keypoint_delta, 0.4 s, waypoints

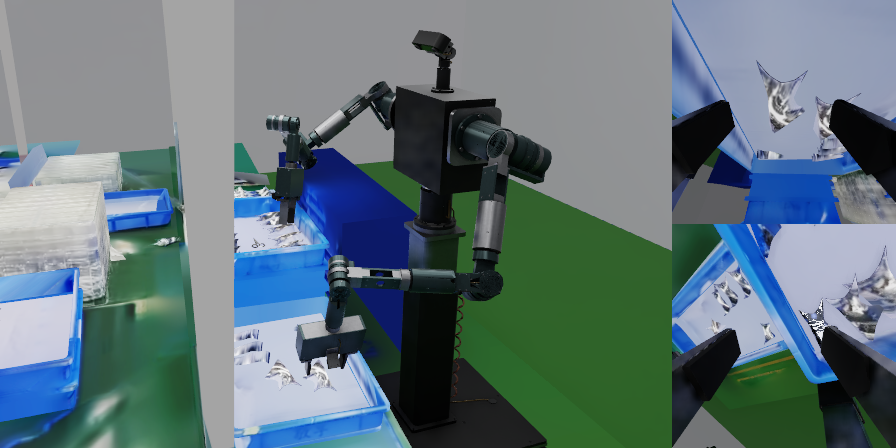R -147 643 1800, -9 96 -25, 19 26 95, 70. L -27 854 1336, -13 91 40, -95 0 -31, 79. Camera 949, 0 34 94, 100 0 0

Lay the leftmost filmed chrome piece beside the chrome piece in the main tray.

R505551527564516522482496524 L500500500496500499504500501
